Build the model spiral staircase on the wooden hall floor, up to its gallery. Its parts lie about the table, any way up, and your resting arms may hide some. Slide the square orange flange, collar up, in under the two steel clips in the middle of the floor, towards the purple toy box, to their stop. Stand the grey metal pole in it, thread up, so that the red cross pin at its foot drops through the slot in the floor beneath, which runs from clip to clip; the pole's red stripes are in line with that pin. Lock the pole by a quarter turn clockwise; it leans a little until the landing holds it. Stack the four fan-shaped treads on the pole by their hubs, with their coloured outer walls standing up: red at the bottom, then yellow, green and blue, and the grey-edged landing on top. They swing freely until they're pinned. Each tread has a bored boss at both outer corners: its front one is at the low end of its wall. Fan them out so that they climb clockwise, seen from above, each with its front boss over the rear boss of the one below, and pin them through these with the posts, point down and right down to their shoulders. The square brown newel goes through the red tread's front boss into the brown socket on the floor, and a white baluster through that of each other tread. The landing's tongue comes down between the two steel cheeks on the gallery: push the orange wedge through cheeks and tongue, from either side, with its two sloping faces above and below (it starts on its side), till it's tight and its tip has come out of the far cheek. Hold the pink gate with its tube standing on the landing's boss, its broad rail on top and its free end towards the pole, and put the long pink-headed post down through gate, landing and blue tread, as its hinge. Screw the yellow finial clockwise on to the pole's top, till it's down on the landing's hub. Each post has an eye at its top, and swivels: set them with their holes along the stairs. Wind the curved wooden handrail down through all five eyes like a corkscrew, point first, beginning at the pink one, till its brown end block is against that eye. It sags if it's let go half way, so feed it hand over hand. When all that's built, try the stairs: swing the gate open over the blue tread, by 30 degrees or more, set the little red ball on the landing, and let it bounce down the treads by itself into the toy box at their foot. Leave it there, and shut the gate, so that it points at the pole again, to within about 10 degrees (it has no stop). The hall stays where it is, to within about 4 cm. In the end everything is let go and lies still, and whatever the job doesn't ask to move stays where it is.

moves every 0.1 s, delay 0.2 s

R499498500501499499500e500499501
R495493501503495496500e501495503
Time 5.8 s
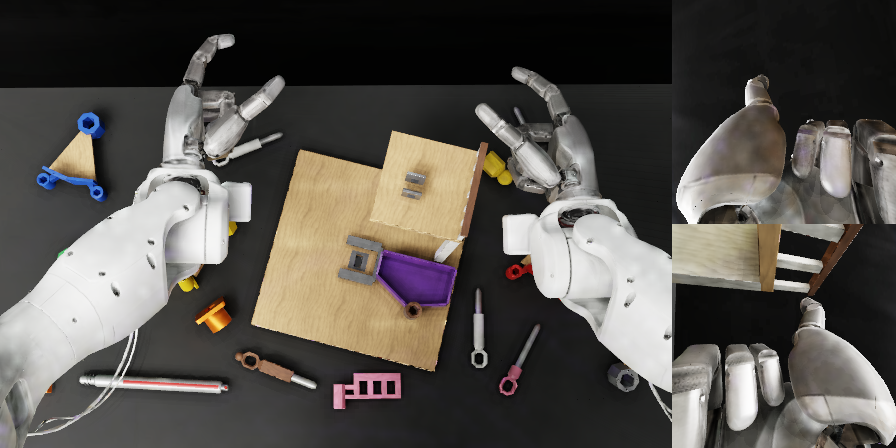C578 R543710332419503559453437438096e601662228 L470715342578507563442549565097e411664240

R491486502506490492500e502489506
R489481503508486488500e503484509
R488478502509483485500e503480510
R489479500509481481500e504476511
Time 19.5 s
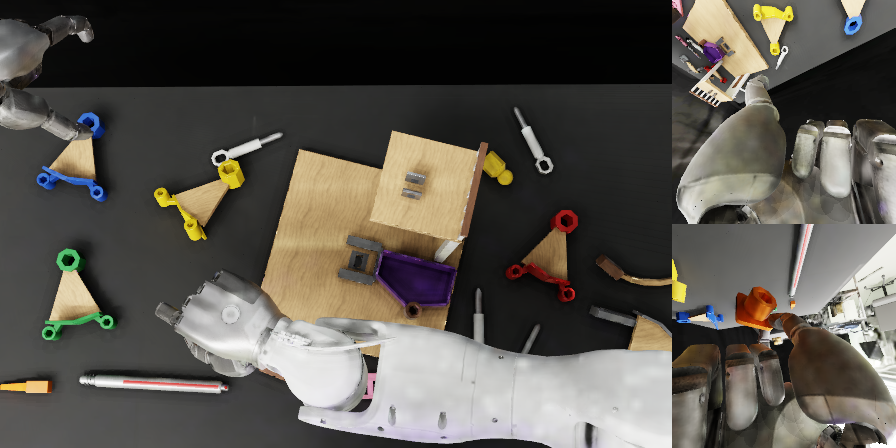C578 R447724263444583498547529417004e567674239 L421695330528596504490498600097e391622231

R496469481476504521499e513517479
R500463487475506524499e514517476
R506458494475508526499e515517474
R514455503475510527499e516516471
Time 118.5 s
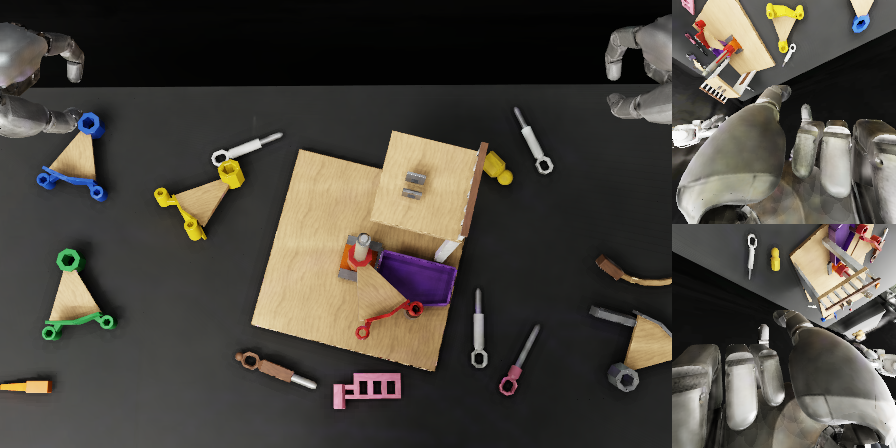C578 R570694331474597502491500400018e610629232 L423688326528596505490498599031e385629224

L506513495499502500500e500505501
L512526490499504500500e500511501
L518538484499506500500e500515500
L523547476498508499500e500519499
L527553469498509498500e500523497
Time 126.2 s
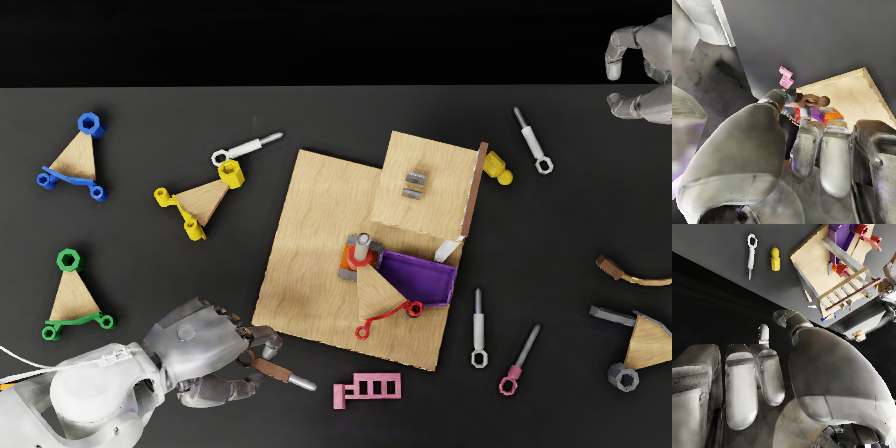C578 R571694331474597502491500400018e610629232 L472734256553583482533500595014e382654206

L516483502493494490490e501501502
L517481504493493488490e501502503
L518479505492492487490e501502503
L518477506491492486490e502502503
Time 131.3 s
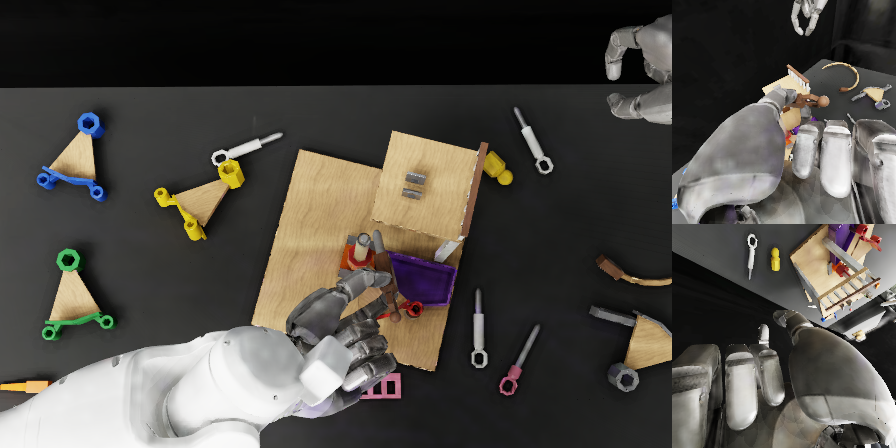C578 R571694331474597502491500400018e610629232 L508692274571514569535578448013e397666225

L507508499484494494490e502485517
L506506501485494495490
L506507500484495495490
L507508500484495494490
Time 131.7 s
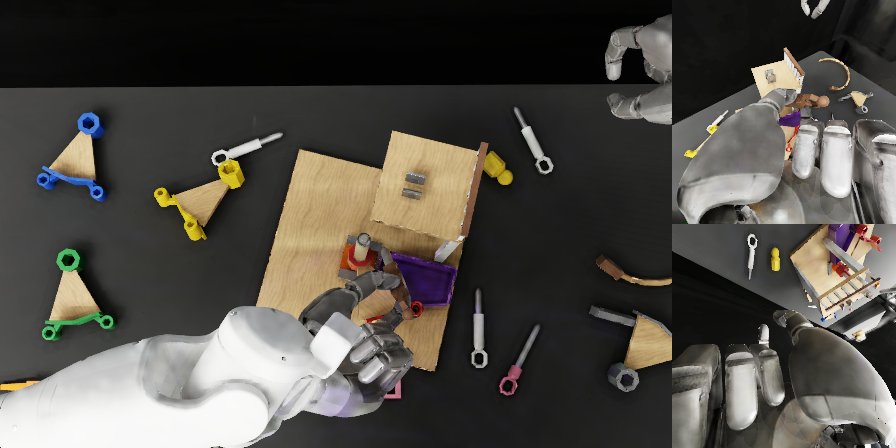C578 R571694331474597502491500400018e610629232 L511695273567526570546559434013e399665229

L506511500486495495490
L505513499488496496490e502489510
L505512499489496496490e501485512
L502505502495497498490
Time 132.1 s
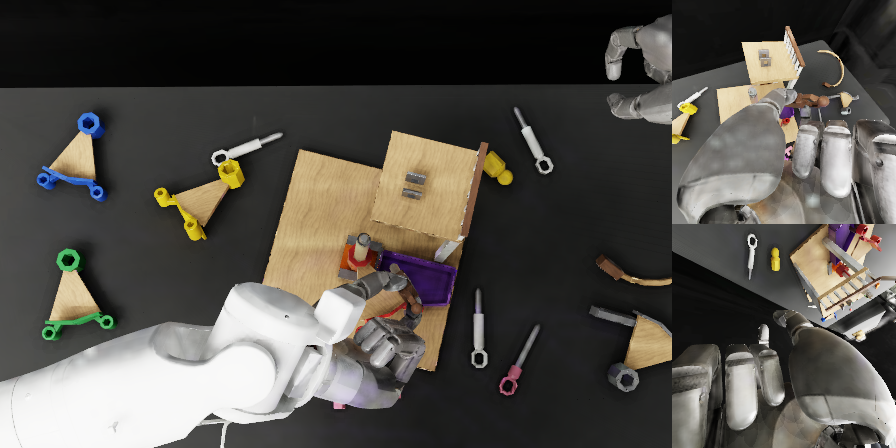C578 R571694331474597502491500400018e610629232 L514700273564536568555540427013e401664232

L502507500496498498490
L502512499493498498490e502494506
L503514499492498498490e503492508
L503511502493497497490
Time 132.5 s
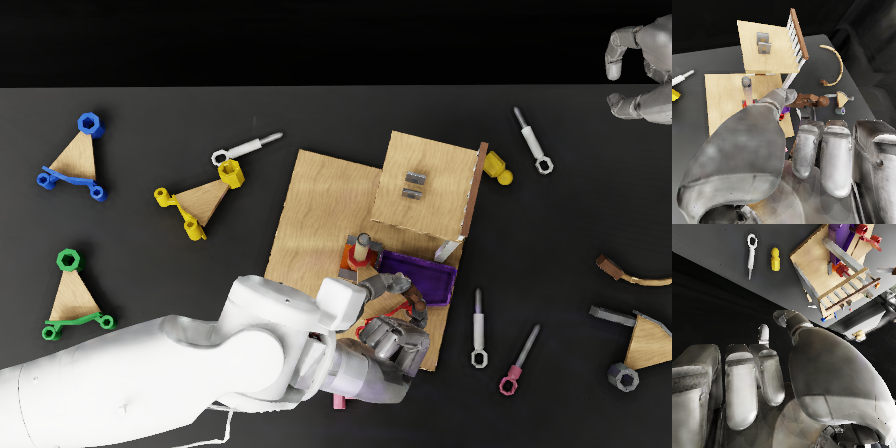C578 R571694331474597502491500400018e610629232 L515704272563540566558532425013e402662234

L502509500495498498490
L502510499495498498490
L503511499493497498490
L503511499493498498490e504497505
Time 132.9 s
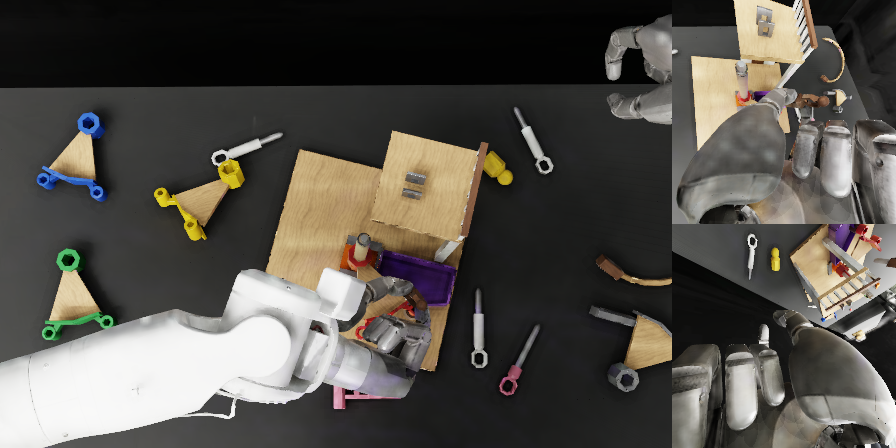C578 R571694331474597502491500400018e610629232 L516708273563543565562524425013e403661236

L503511499494498498490e503496505
L502508501495498498490
L501506500496499499490
L501506500497499499490
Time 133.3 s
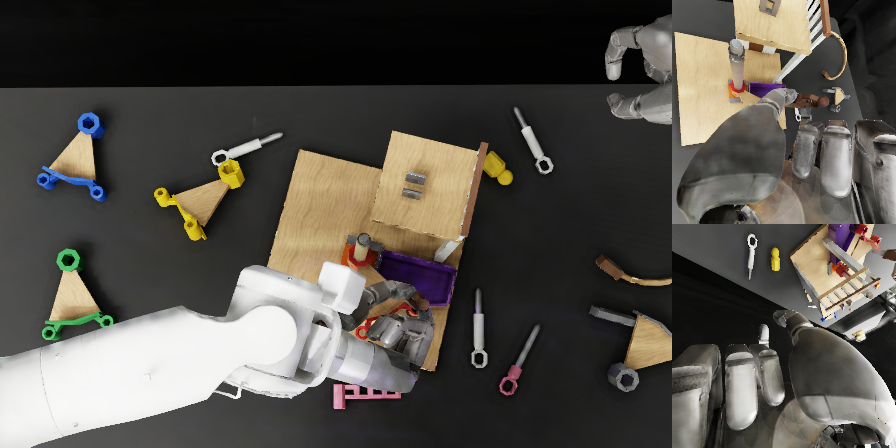C578 R571694331474597502491500400018e610629232 L517713273562548562565514425013e404661237

L502507500496498498490
L502507499496498499490
L501506499497499499490
L501506500497499499490
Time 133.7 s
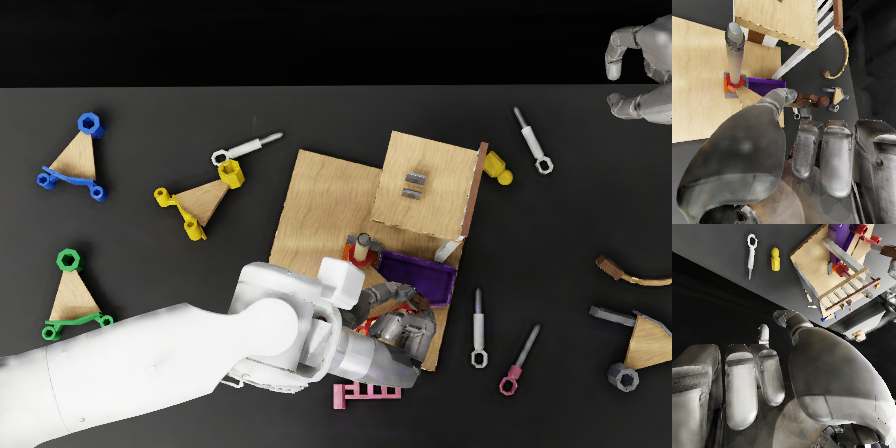C578 R571694331474597502491500400018e610629232 L518715272561550561567509426013e405663237

L501505500497499499490
L501504499497499499490
L501504500
L501504500498500499490
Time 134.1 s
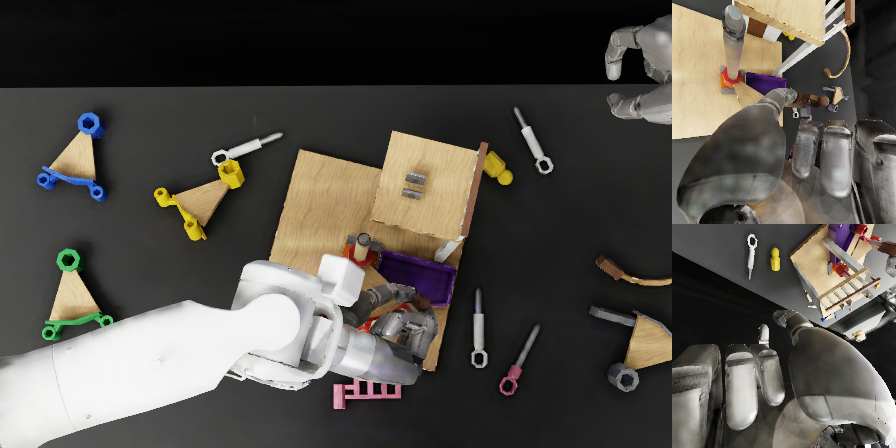C578 R571694331474597502491500400018e610629232 L518717272561552560568505427013e406664237

L501504499498499499490
L501504500498499499490
L500503500
L500502500498500500490
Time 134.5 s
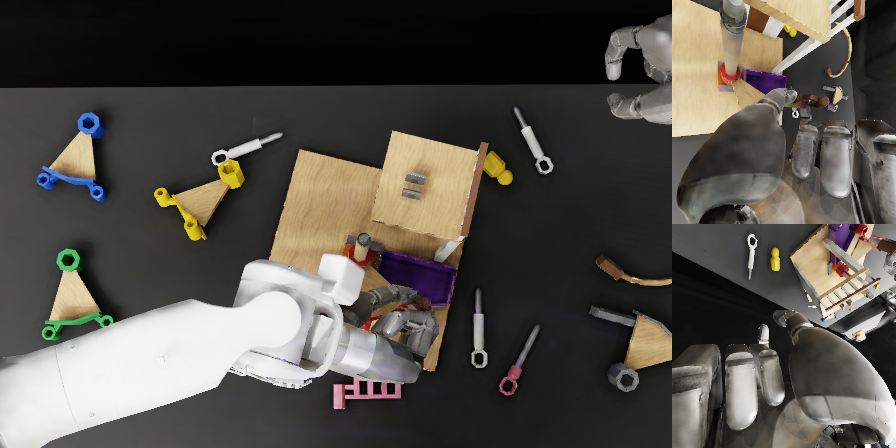C578 R571694331474597502491500400018e610629232 L518719272561552559568502427013e407664237

L501503500498499500490
L501504500498499499490e502507496
L501504500e501507496
L500504499498499500490
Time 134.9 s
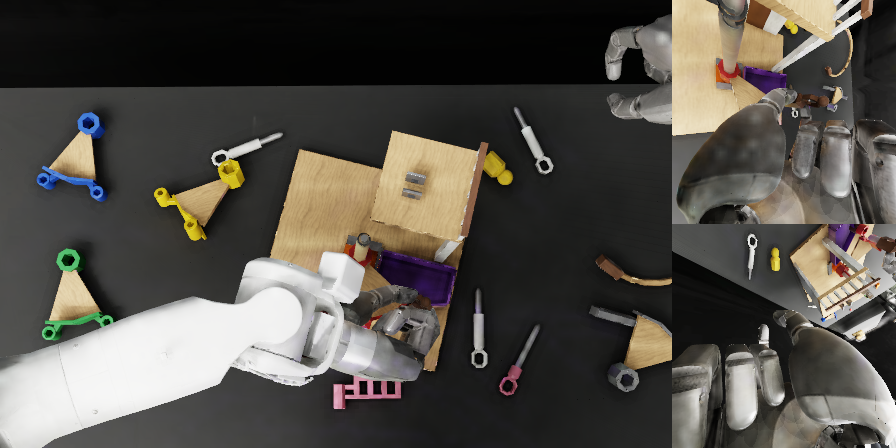C578 R571694331474597502491500400018e610629232 L519720272562554558569499428013e407666236

L500504500
L500503501499500500490
hold
hold
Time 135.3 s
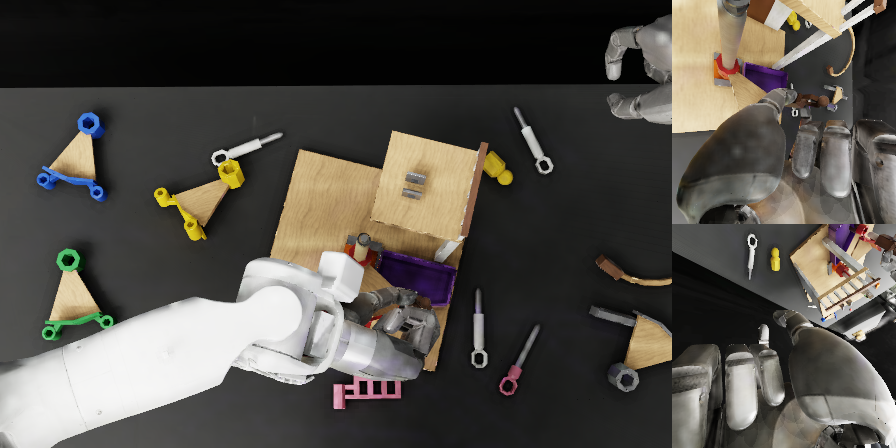C578 R571694331474597502491500400018e610629232 L519721272561555557569498428013e408667236

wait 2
L501501500500499499490
L501503500
L500503500
L500503500
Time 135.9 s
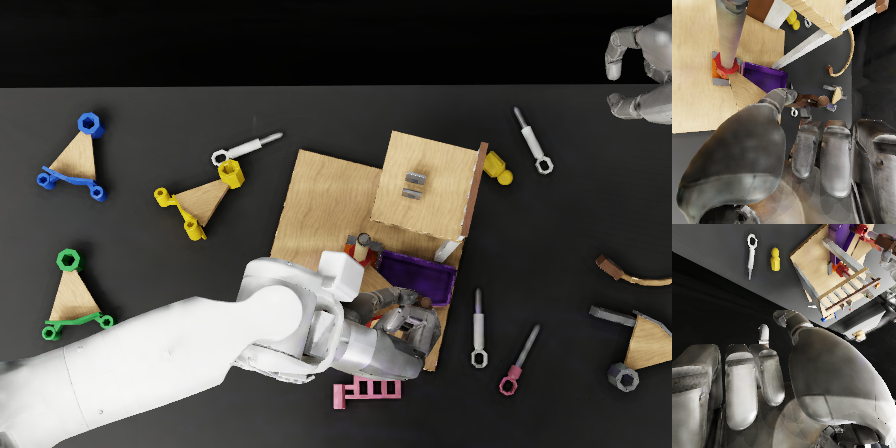C578 R571694331474597502491500400018e610629232 L519722272561554557570497428013e408667236

L500504500
L500504500
L500503500e501508494
L501504499e501509494
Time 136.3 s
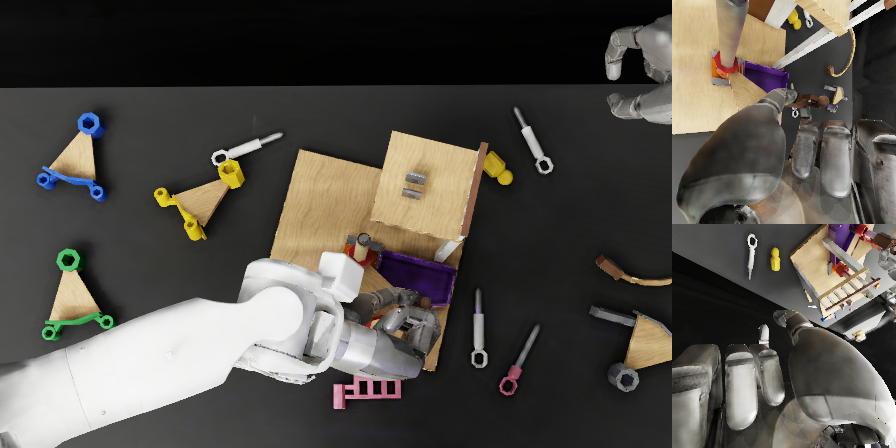C578 R571694331474597502491500400018e610629232 L519723272561554558570497429013e408668235

L500505499
L500504500501499500490
L500504500
L500504500
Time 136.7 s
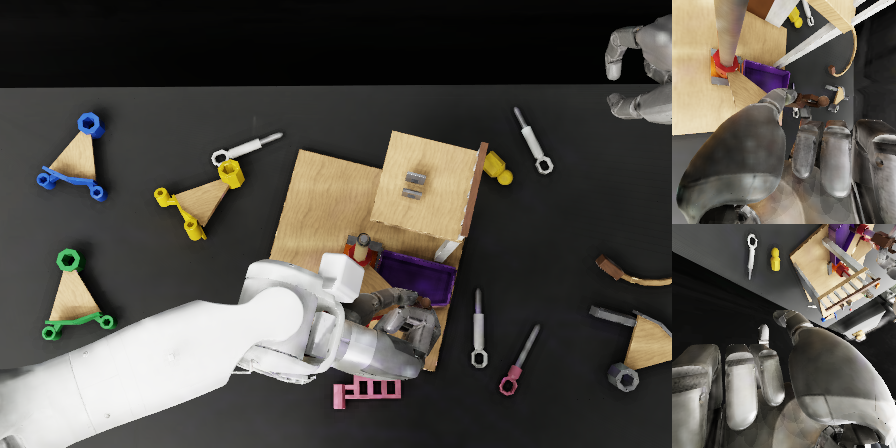C578 R571694331474597502491500400018e610629232 L519724272561554558570497429013e409670234

L500504500
L500504499
L500504499
L500504500e501507495
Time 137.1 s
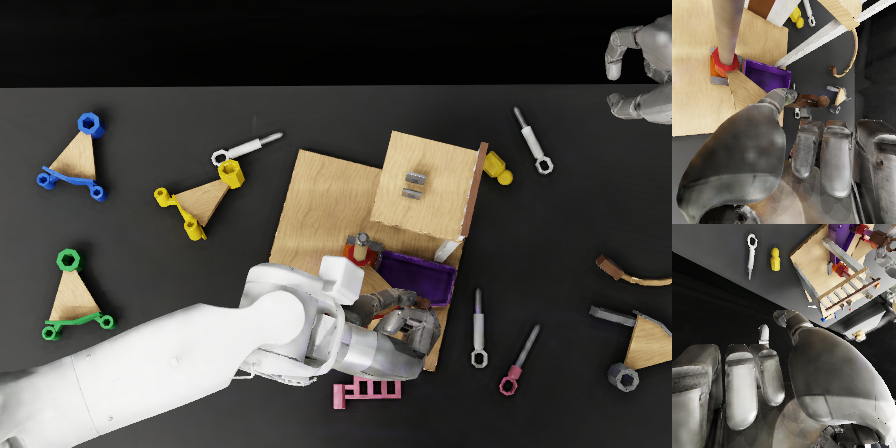C578 R571694331474597502491500400018e610629232 L519726272561554558570497429013e409671233

L500504500e501508494
L500505499
L500503500
L500502500
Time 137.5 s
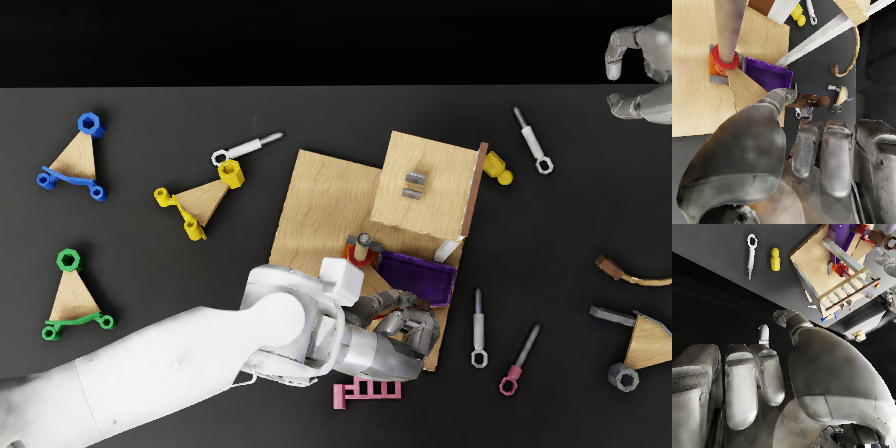C578 R571694331474597502491500400018e610629232 L519728272561554558570497429013e410673232

L500503500
L500504500
L500504500
L500504500
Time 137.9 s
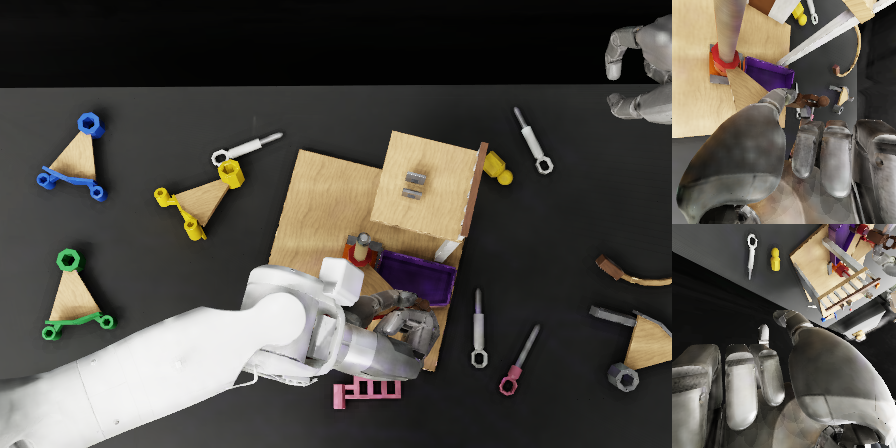C578 R571694331474597502491500400018e610629232 L519729272561554559570497429013e410674232

L500504499
L500504499e501506495
L500504500e501506495
L499505499
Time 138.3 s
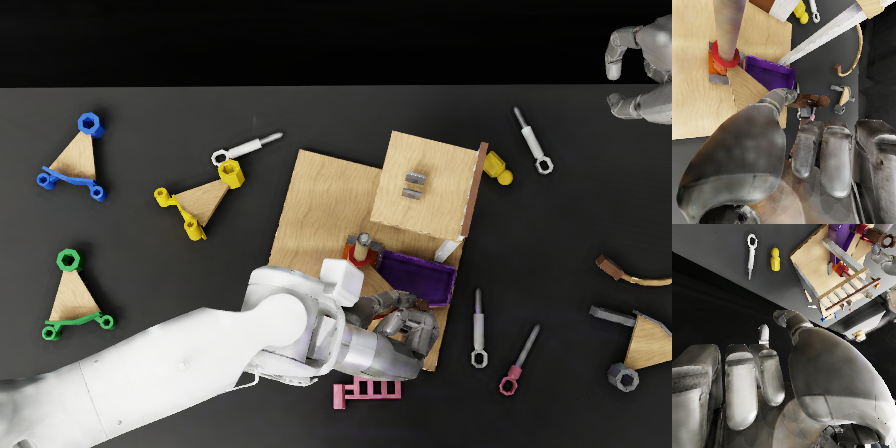C578 R571694331474597502491500400018e610629232 L520730272561553559570497429013e410674231

L499505499
L500505499
L500504499
L499504499
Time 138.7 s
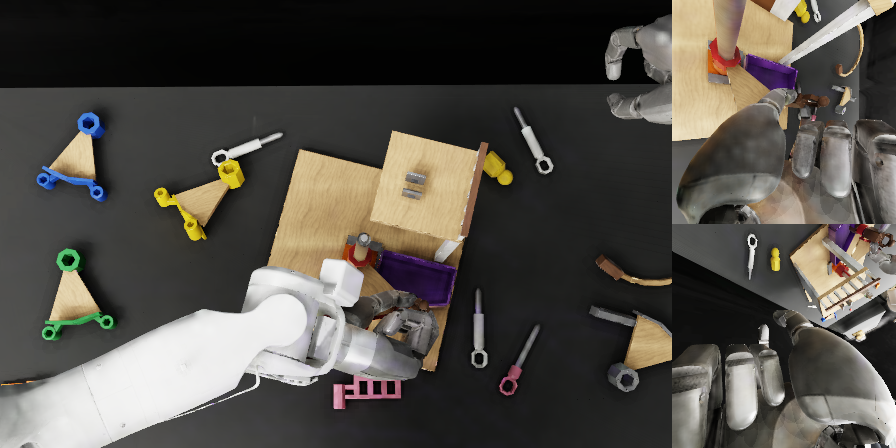C578 R571694331474597502491500400018e610629232 L520732272561553559571497429013e411676230

L499503499
L500502499
L500500500
hold
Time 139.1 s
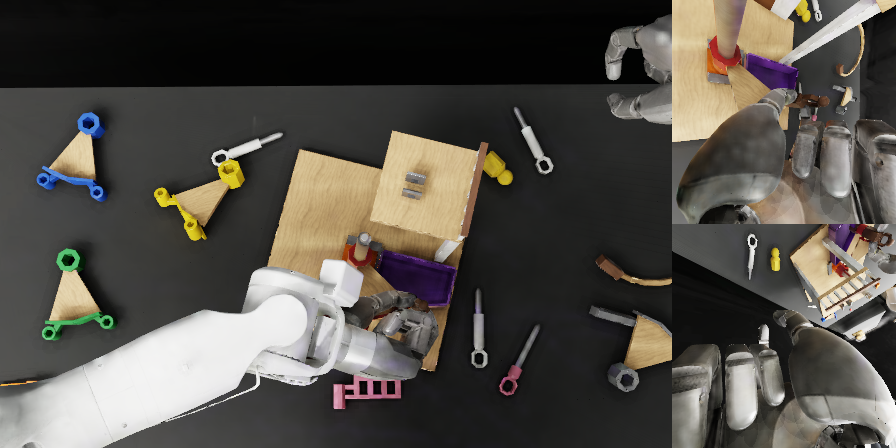C578 R571694331474597502491500400018e610629232 L520732272561553559571497429013e411676230

hold
hold
L500501500500500500508
hold
hold
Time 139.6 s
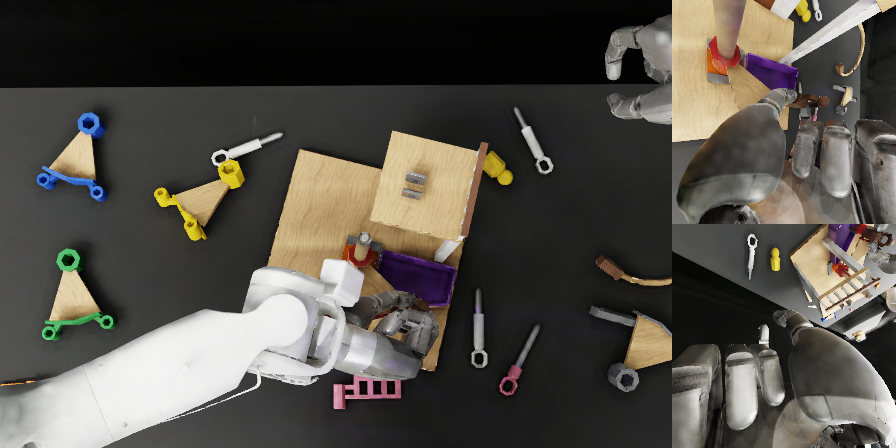C578 R571694331474597502491500400018e610629232 L520732273561553559570497429013e411676230

hold
hold
L499500499500500500514
L499500499500500500511
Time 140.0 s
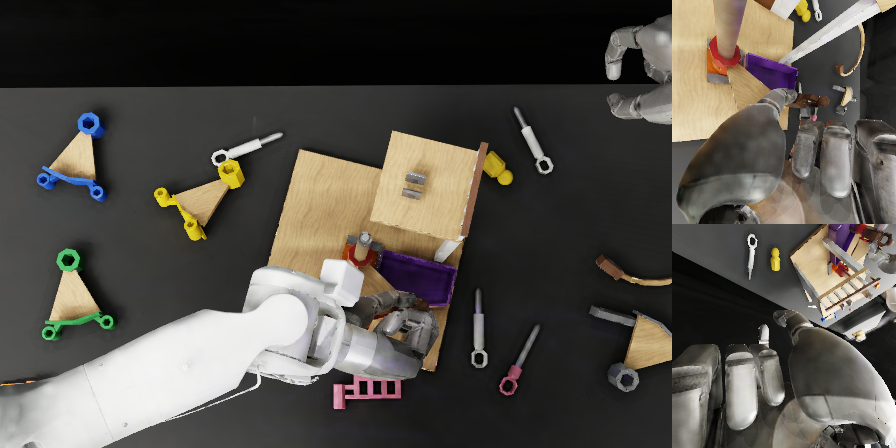C578 R571694331474597502491500400018e610629232 L520732273561553559570497429013e411676230

L499500499500500500514
L499499499500500500511
L499499499500500500506
L499499498
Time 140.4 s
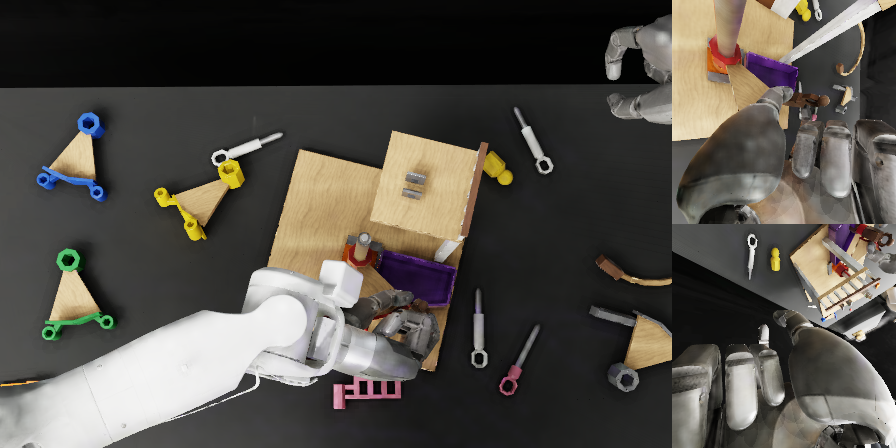C578 R571694331474597502491500400018e610629232 L519732272561553558570497429028e410676230

L492493492
L486489487
L484482486
L484473485
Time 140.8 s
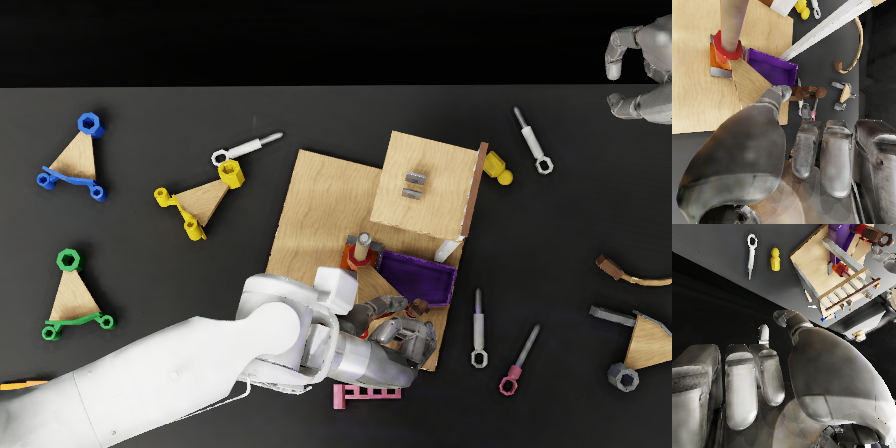C578 R571694331474597502491500400018e610629232 L516729268561553558570497429029e407674228

L487475490
L491479495
L496488498
L498498500
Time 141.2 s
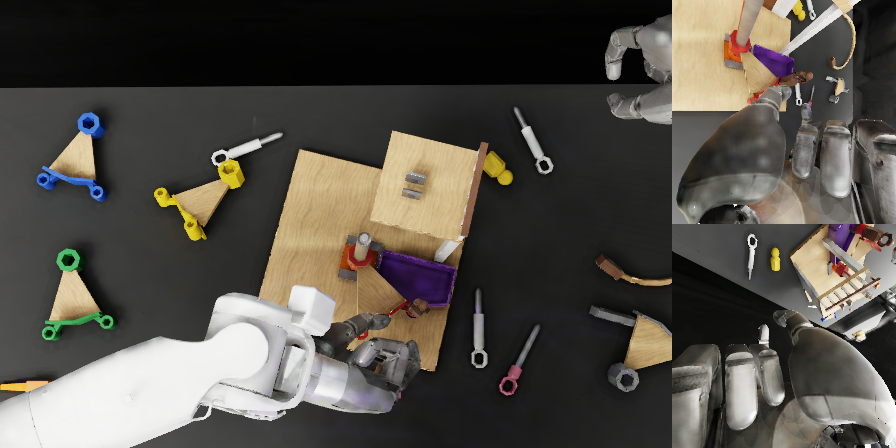C578 R571694331474597502491500400018e610629232 L511719263561554558570497429029e400670225

L500500500
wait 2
L498500502501500500500e499499499
L494500504505500502500e496497498
L487501508509500504500e493494497
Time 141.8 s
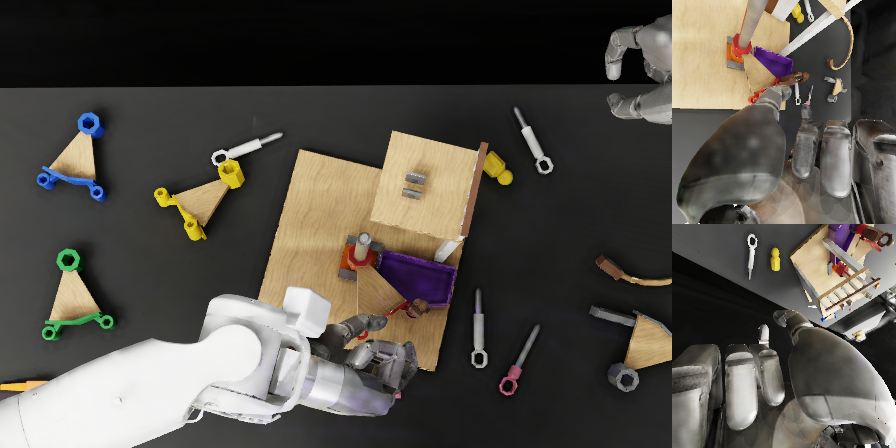C578 R571694331474597502491500400018e610629232 L511718264561553559570497429029e398668225

L481500511512500506500e490491495
L477499514516500508500e488489494
L473497516519501509500e487487492
L471493517520502509500e485485490
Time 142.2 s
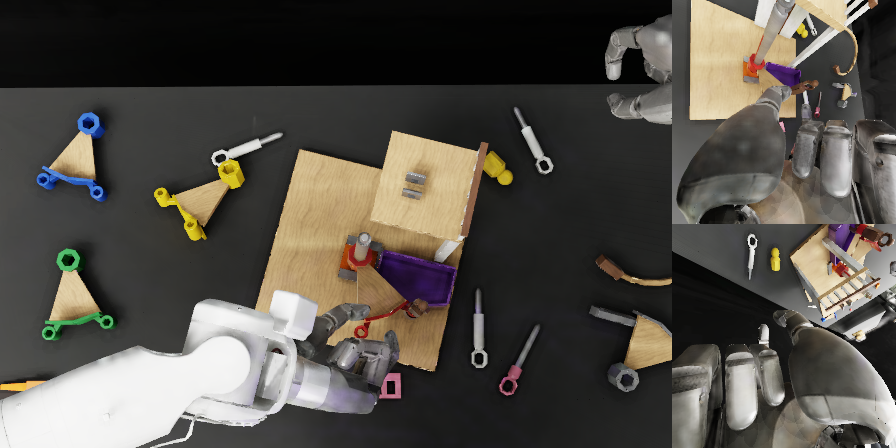C578 R571694331474597502491500400018e610629232 L503718268557547568569518430029e394665223

L469490517521502509500e485483489
L469486516523502510500e484482487
L470483515524503510500e485482486
L472481513523503510500e486482485
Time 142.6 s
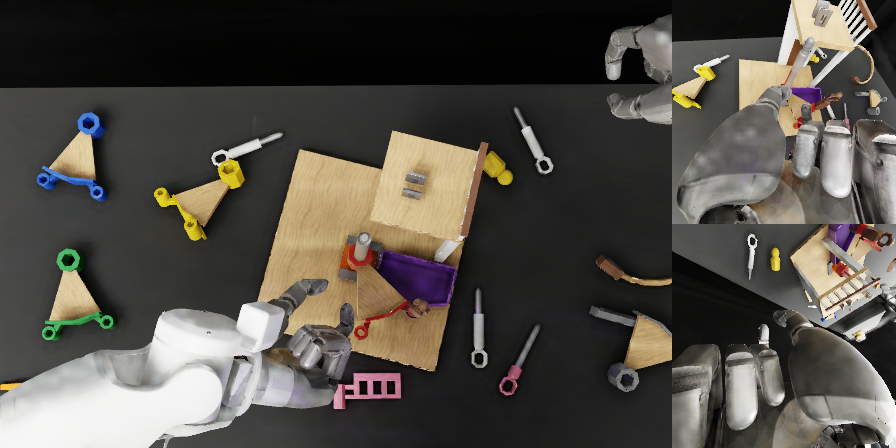C578 R571694331474597502491500400018e610629232 L490714275554530579562550439029e388658218

L475478510522503510500e487483485
L478477507521504509500e489484484
L481478505519505508500e490485485
L485479503517504507500e492486486
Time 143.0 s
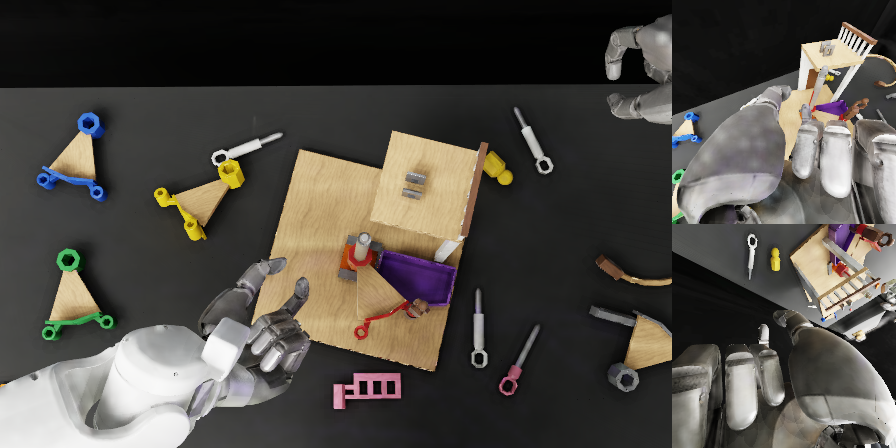C578 R571694331474597502491500400018e610629232 L479705279556509583549576458029e383651212

L488481501515503506500e493488488
L491484500512503506500e495490489
L494488499509503504500e496493492
L496494499505502502500e498496495
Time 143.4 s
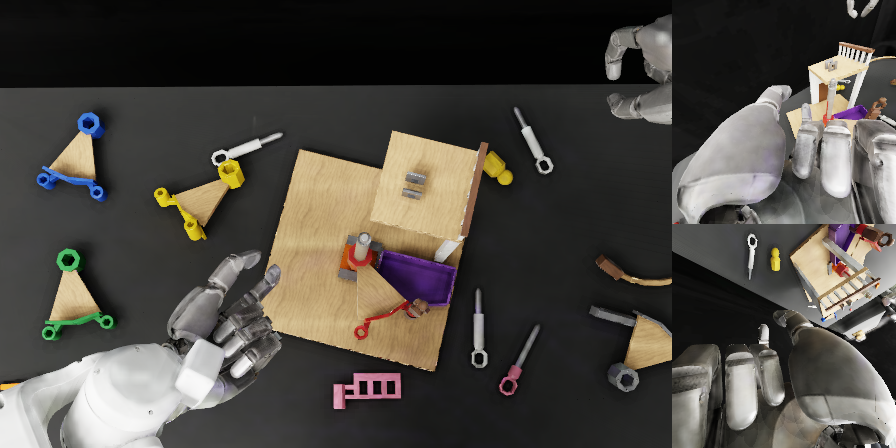C578 R571694331474597502491500400018e610629232 L474697280561495579538589476029e379646207

L498498500e499499498
hold
hold
hold
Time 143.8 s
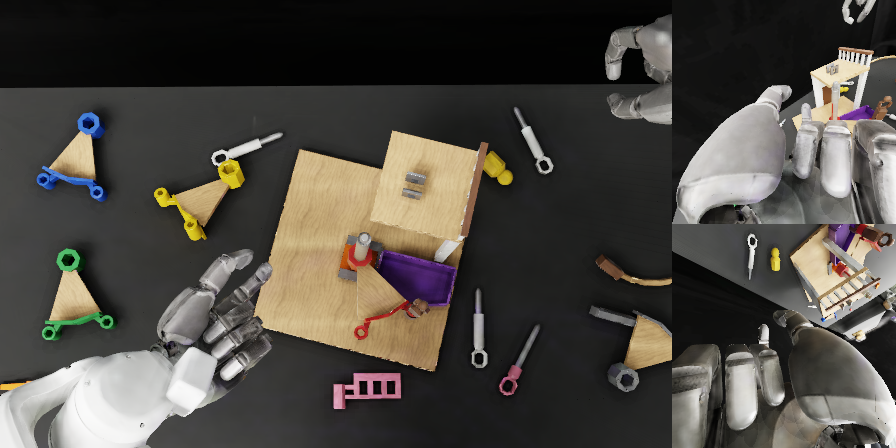C578 R571694331474597502491500400018e610629232 L473696280562494579537590478029e379644205

hold
L501499500e500500500
L500499501501500501500e500500501
L500499503503501501500e500500501
L500497504505502502500e501501501
L500497505506502503500e501501502
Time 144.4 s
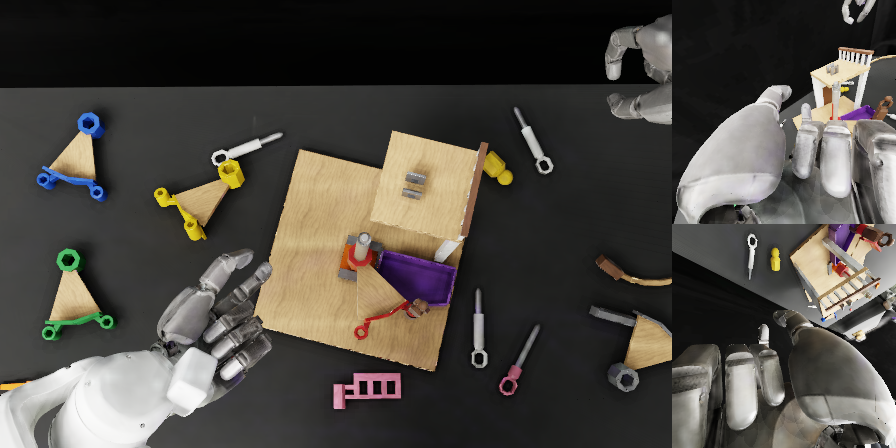C578 R571694331474597502491500400018e610629232 L473696280562492578536591480029e379644205

L500497506507502503500e501501503
L501495507508503504500e501501503
L501494507509503505500e501501503
L502494508511504505500e501502504
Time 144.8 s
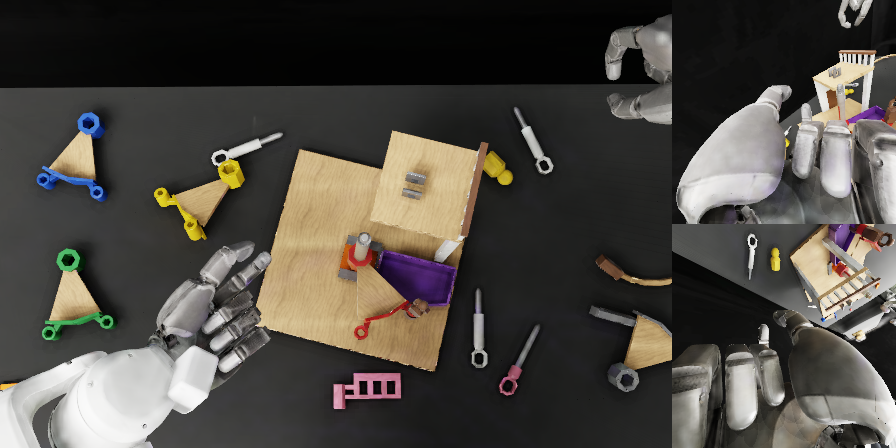C578 R571694331474597502491500400018e610629232 L473694283566487574529595490029e379645207

L502494508512504505500e502502504
L503494507512505506500e502501504
L503492507514506507500e502501505
L504492506515506507500e502501505
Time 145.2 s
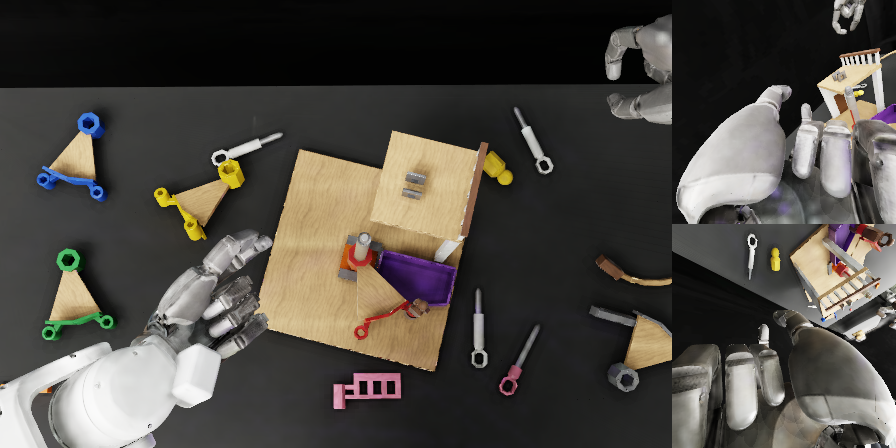C578 R571694331474597502491500400018e610629232 L474691286572481567522598505029e380645208

L506493506515507508500e502502506
L507493505516508508500e502502506
L507494503516508509500e502502506
L508495502516508510500e502501506
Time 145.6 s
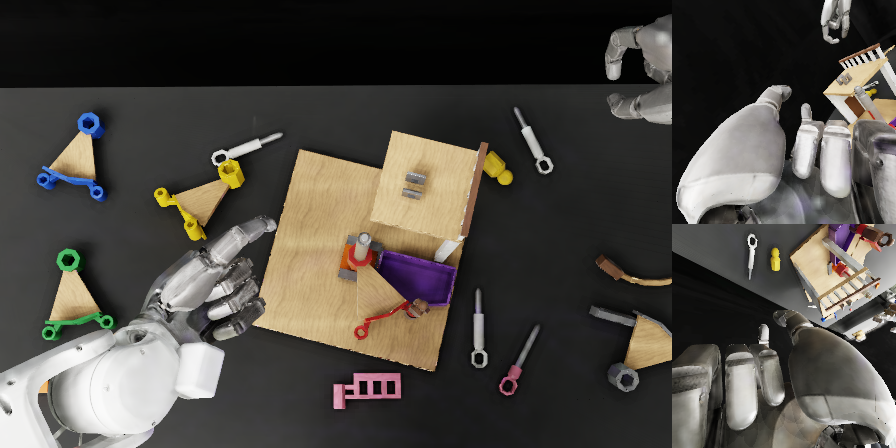C578 R571694331474597502491500400018e610629232 L476688289583475551510595529029e381646211

L509496500517509510500e503501507
L510497499517511511500e503501507
L510499498517511511500e503501507
L510502496517511512500e503501507
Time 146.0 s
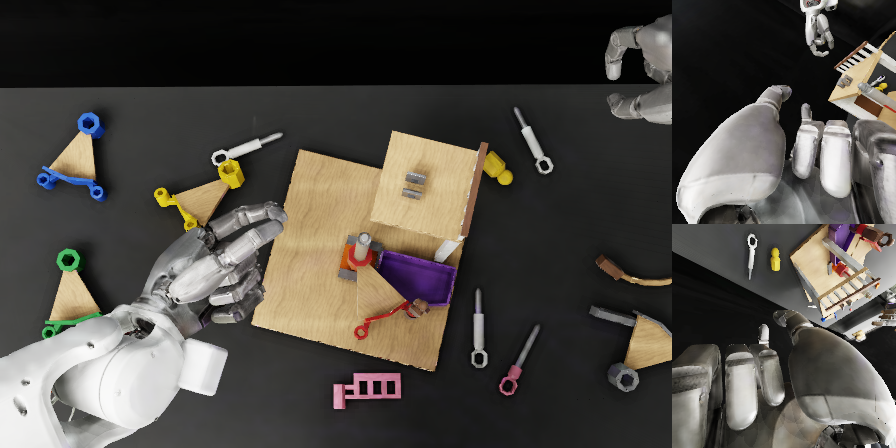C578 R571694331474597502491500400018e610629232 L480687289592478534502587550030e382647213

L510504495518512513500e503501507
L509506494518512513500e503501507
L509509493517512513500e503500507
L508512493517513514500e504500508
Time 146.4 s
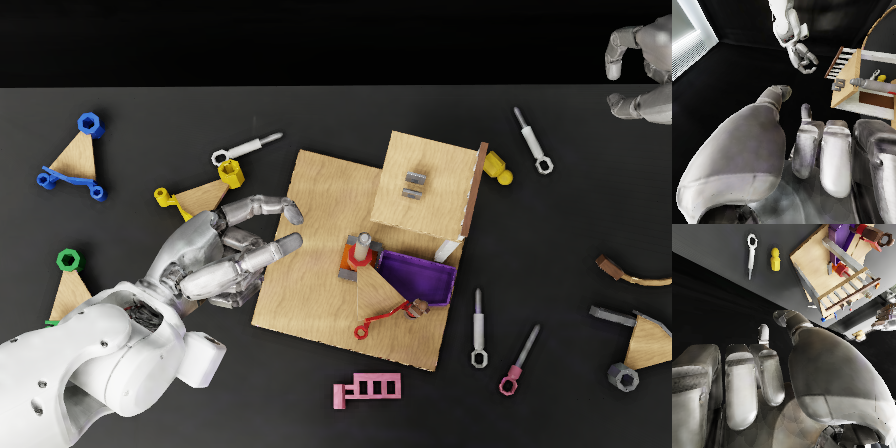C578 R571694331474597502491500400018e610629232 L484688287599491512498569572030e383647216

L507514493517513515500e504500508
L505516492517513516500e503500507
L503519492516514516500e503500507
L501522493516514516500e504499508
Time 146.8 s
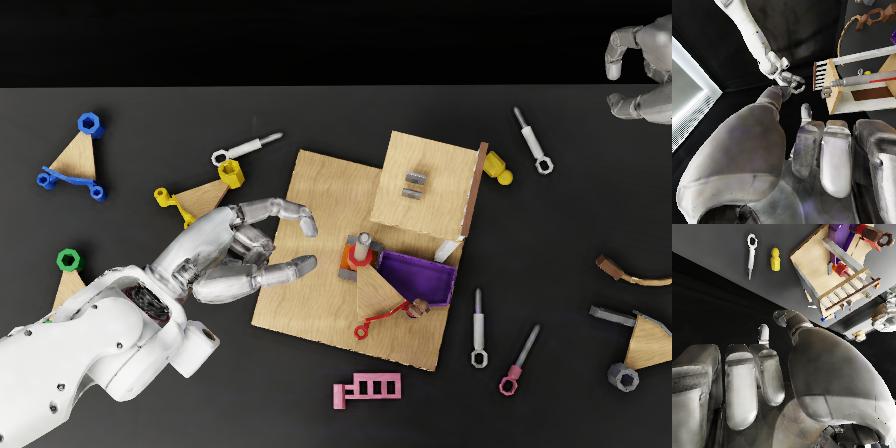C578 R571694331474597502491500400018e610629232 L486695284599514492500547588030e385647219

L499523494516513517500e504499508
L497523496516513517500e504499507
L494525497515513517500e504499508
L491526498514513518500e504499508
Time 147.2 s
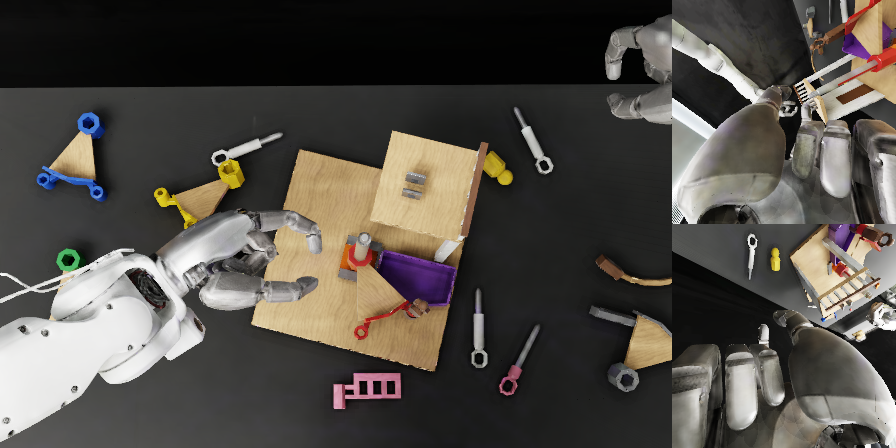C578 R571694331474597502491500400018e610629232 L486705282588543479511525596030e386647222

L489526501514513518500e504499507
L487526503514512518500e504499507
L484526504513512518500e504498507
L482524506513512518500e504498507
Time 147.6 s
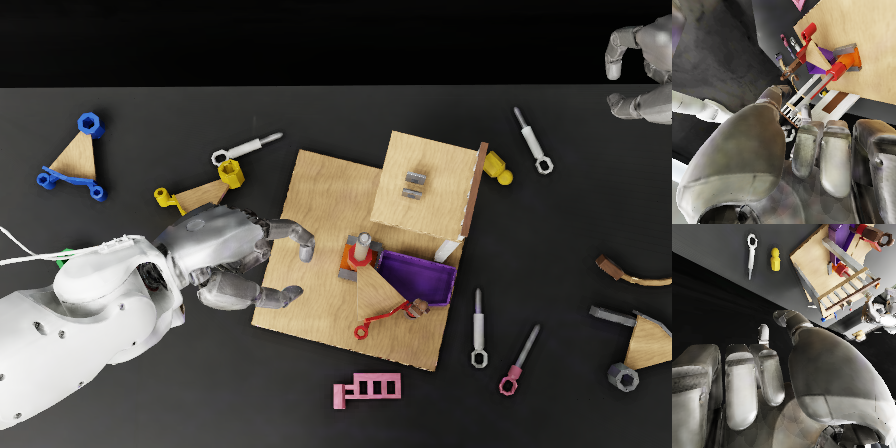C578 R571694331474597502491500400018e610629232 L480717282565573477527506596030e388646226

L482522508513511517500e504498506
L480521509512510517500e504498506
L479519510511510517500e504498506
L479517512511510516500e504498506
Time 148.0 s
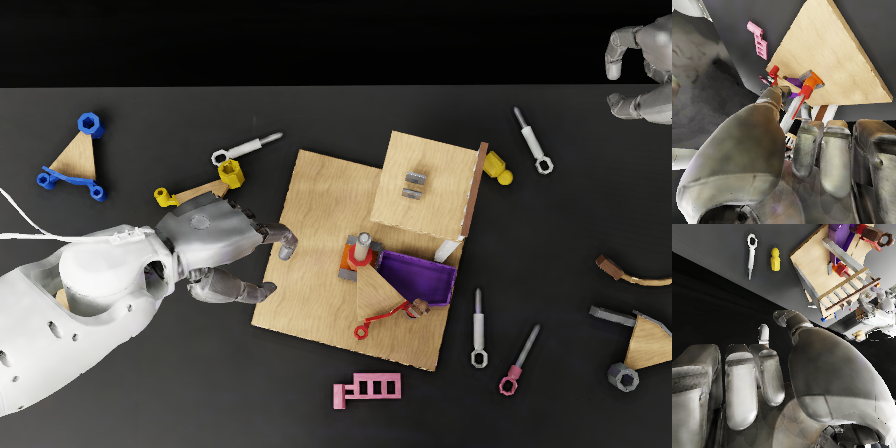C578 R571694331474597502491500400018e610629232 L473726285542589483541498591030e389645228

L479515513511509515500e504498506
L479513514510508515500e503498505
L479511514509508514500e503498505
L481508514509507513500e503498504
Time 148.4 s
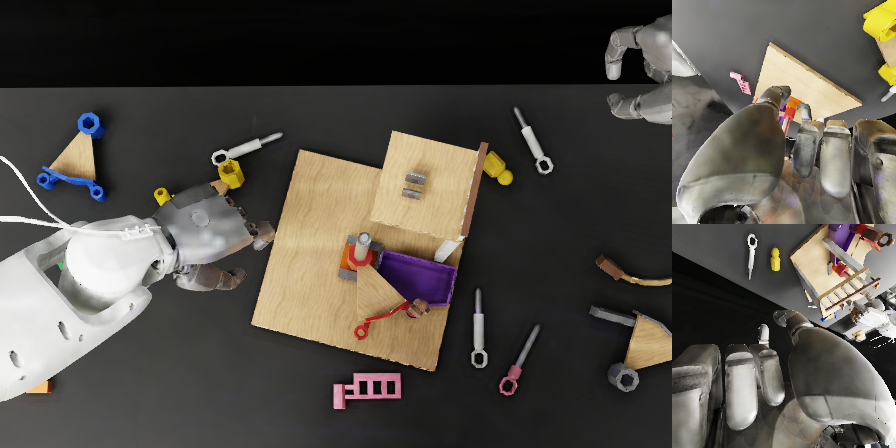C578 R571694331474597502491500400018e610629232 L463733291517598495555495584030e391644230

L482506513508507512500e502498504
L483506513507506511500e502498504
L484504512507505510500e502498503
L486503511506505509500e502498503
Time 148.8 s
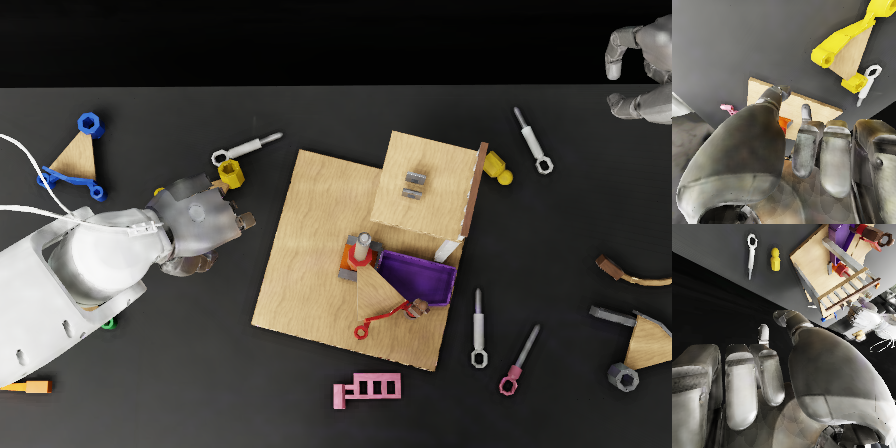C578 R571694331474597502491500400018e610629232 L455736297497600508565496576030e392643232

L488502510505504508500e502499503
L491501508504503506500e501499502
L492501507503502505500e501499501
L494501505502502504500e501500501
